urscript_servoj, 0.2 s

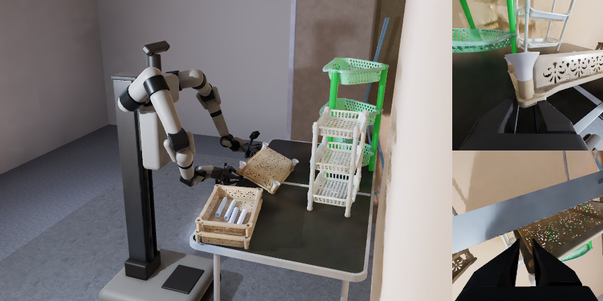R joints -37 8 -121 -72 -125 66 -68, 358 76 43, 93 29 -22, -21 92 33, 22. L joints -9 69 -60 -75 71 -58 -26, 391 362 49, 89 -44 -15, -43 -90 5, 23. Camera 918 -1653 842, -32 88 -34, 94 34 0
servoj([-0.6428, 0.1435, -2.1149, -1.2590, -2.1741, 1.1580, -1.1950]) # right
rq_move(194) # right
servoj([-0.1611, 1.2092, -1.0399, -1.3078, 1.2361, -1.0169, -0.4604]) # left
rq_move(190) # left

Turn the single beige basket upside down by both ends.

servoj([-0.6225, 0.1485, -2.1127, -1.2764, -2.0754, 1.1493, -1.1180]) # right
rq_move(192) # right
servoj([-0.1861, 1.2384, -1.0909, -1.3343, 1.2276, -0.9224, -0.4187]) # left
rq_move(192) # left
